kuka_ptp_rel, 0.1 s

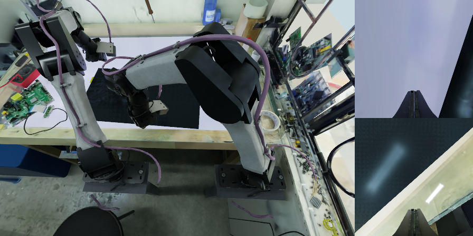R joints 61 123 89 -54 -10 113, 169 151 29, -14 11 -98, -78 -63 4, 0. L joints 22 146 128 -57 14 105, 525 396 36, 33 -12 -94, -94 -11 -31, 0. Camera -82 -2 549, 48 4 -87, 4 -100 -2

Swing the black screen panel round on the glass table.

R: PTP_REL {A1 0.00, A2 0.05, A3 0.14, A4 -0.23, A5 0.00, A6 0.23}
L: PTP_REL {A1 -0.01, A2 -0.07, A3 -0.06, A4 -0.05, A5 -0.04, A6 -0.22}
